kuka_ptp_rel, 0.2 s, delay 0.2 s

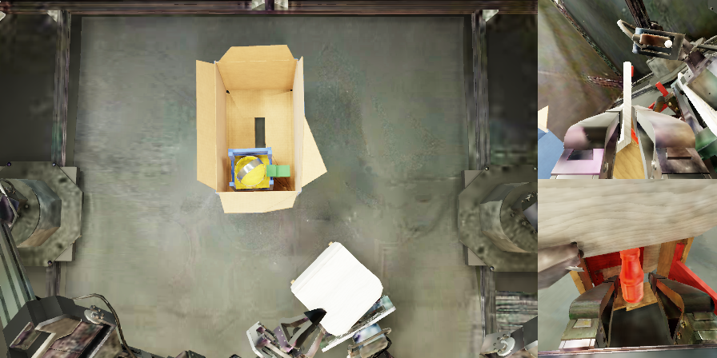R joints 50 39 20 -69 92 152, -115 -110 47, 85 50 -16, 51 -86 0, 36. L joints -39 52 -10 -74 -86 87, -170 -93 121, 60 -79 15, -54 -53 -65, 7. Camera -11 -10 848, 10 1 -99, 1 -100 -1

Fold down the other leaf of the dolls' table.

R: PTP_REL {A1 3.28, A2 0.25, A3 -2.04, A4 2.84, A5 2.26, A6 -0.84}
R: GRIP(34.7)
L: GRIP(3.4)
